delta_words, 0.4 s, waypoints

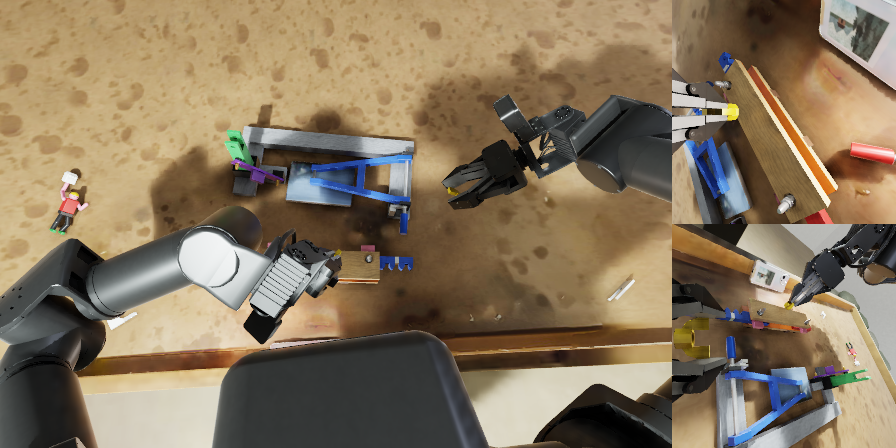R 223 698 287, -79 56 -27, -4 39 92, 43. L -10 722 162, 31 89 34, -76 2 65, 7. Camera 848, 0 95 31, 100 0 0

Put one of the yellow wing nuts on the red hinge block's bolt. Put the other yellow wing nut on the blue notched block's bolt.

R left 1 away 1 tipright 1 close 14 L right 68 up 1 away 10 tipaway 2 cw 10 tipright 1 close 7
